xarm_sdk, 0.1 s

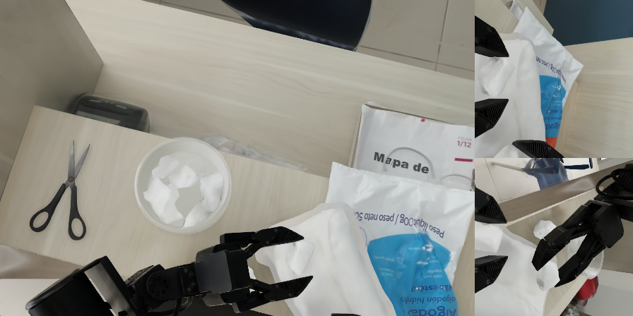R 154 -145 72, 33 73 -59, 91 -40 0, 42. L 249 -78 68, 37 -78 -50, -90 -43 0, 54. Camera 199 7 898, 21 5 -98, 24 -97 0
right.set_servo_cartesian([153.6, -145.0, 72.2, 179.5, -53.5, 66.5])
right.set_gripper_position(346)
left.set_servo_cartesian([248.7, -77.6, 68.1, 179.5, -60.1, -63.9])
left.set_gripper_position(447)

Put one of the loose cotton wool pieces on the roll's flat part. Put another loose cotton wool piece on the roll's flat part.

right.set_servo_cartesian([152.7, -149.8, 95.4, 179.2, -53.7, 66.6])
right.set_gripper_position(356)
left.set_servo_cartesian([246.9, -70.1, 90.2, 179.9, -60.3, -64.1])
